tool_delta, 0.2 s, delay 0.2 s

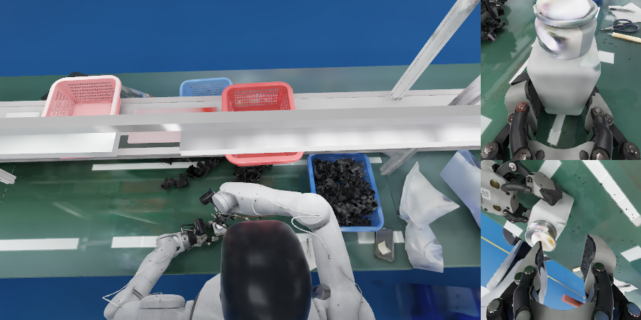R -87 1187 288, -13 99 -11, 72 17 67, 51. L -118 1277 265, 92 17 35, 35 0 -94, 52. Camera 1325, -1 90 44, 100 2 0

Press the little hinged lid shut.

R497500494500499500499 L500500500500500500539
